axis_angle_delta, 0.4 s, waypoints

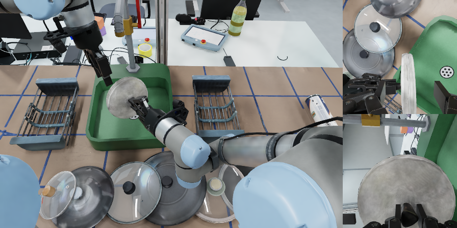R 489 95 288, 76 61 -24, -18 -15 -97, 23. L 506 176 384, -19 -17 -97, 80 55 -25, 65. Camera -11 -5 869, 62 -4 -79, -2 -100 3

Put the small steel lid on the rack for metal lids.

right position: 3.7 -12.0 -3.9; rotation: -0.62 0.79 0.03 26.7; gripper: 0.0
left position: -9.1 9.7 -9.0; rotation: -0.26 -0.43 -0.87 31.0; gripper: 6.5
